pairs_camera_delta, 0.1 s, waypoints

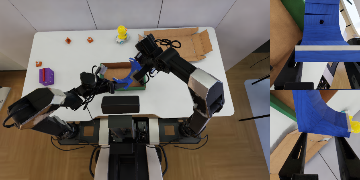R 26 -130 721, -34 -11 93, -69 -64 -33, 43. L -61 -34 746, 89 -21 40, 45 26 -85, 54. Camera 820, 0 -31 -95

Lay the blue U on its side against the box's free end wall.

R: position x=-26 y=-5 z=-16 rotation rx=+4.0 ry=-0.5 rz=-8.7 grip=-1 | L: position x=-1 y=-43 z=-6 rotation rx=-1.8 ry=+2.3 rz=-10.7 grip=-41
